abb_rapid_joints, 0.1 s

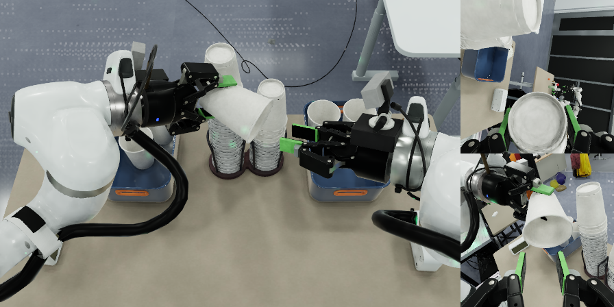R joints 29 -38 -2 -139 78 145 -66, 428 -101 452, 44 86 -27, 79 -51 -33, 44. L joints -42 -16 10 -120 -70 149 -8, 521 12 450, 40 -84 -37, 19 -32 93, 68. Camera 0 -4 1058, 55 1 -83, 0 -100 -2
T_ROB_R: MoveAbsJ [28.7,-37.6,-1.7,-139.5,77.8,144.5,-65.6], vmax, fine, tool0;
T_ROB_R: g_MoveTo 44.2;
T_ROB_L: MoveAbsJ [-42.0,-16.0,10.1,-119.6,-69.6,149.0,-7.9], vmax, fine, tool0;
T_ROB_L: g_MoveTo 68.2;

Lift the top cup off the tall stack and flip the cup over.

T_ROB_L: MoveAbsJ [-43.8,-18.6,10.5,-125.1,-82.3,151.1,-10.1], vmax, fine, tool0;
T_ROB_L: g_MoveTo 68.5;
